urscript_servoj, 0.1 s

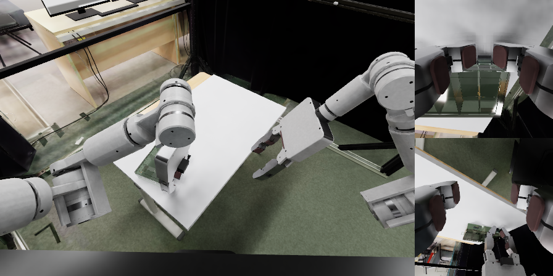R joints 147 -75 54 102 69 -111 -23, 460 -189 93, 4 42 -91, -100 9 -1, 101. L joints -129 -106 157 -95 -32 127 29, 414 124 15, 5 13 -99, -92 40 1, 24. Torso joints 183. Base. Head 0 50. Camera 60 -1 717, 64 0 -77, 2 -100 1
servoj([2.5740, -1.3084, 0.9424, 1.7731, 1.2035, -1.9299, -0.4015]) # right
rq_move(0) # right
servoj([-2.2583, -1.8460, 2.7470, -1.6617, -0.5563, 2.2224, 0.5132]) # left
rq_move(195) # left
set_torso([0.183])
set_base([0.000, 0.000, 0.0000])
set_head([0.0002, 0.8719])

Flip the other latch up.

servoj([-2.2314, -1.7597, 2.6001, -1.7735, -0.6257, 2.1797, 0.5917]) # left
rq_move(196) # left
set_base([0.000, 0.000, -0.0006])
set_head([0.0000, 0.8696])
